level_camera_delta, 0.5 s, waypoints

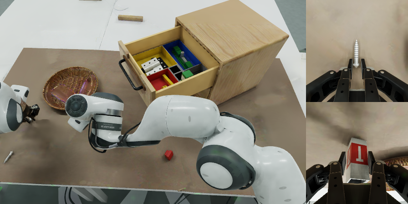R -257 808 511, -8 87 49, -99 -1 -15, 40. L -585 848 491, -15 97 20, 80 0 60, 20. Camera 862, 0 82 57, 100 0 0

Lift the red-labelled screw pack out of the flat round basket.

R502500499501500500481 L500498500500500500481
